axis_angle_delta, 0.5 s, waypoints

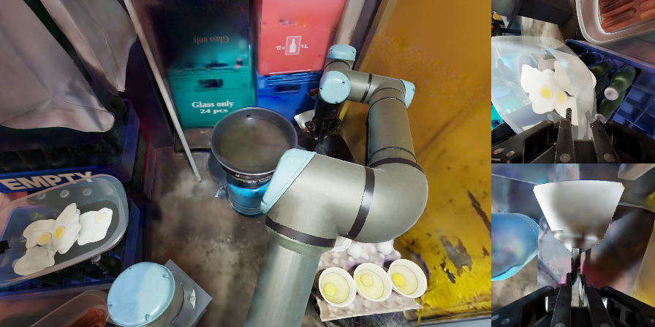R 690 167 251, -20 -14 -97, 82 -57 -9, 13. L -174 607 327, 63 -2 -78, -71 40 -58, 20. Camera 71 3 1005, 42 34 -84, 63 -78 0

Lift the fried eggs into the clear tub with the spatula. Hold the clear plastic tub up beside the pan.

right position: 0.0 0.0 -3.6; rotation: 0.08 0.99 0.09 0.2; gripper: 0.0
left position: -0.7 0.3 -0.7; rotation: -0.90 0.07 0.44 0.2; gripper: 0.0
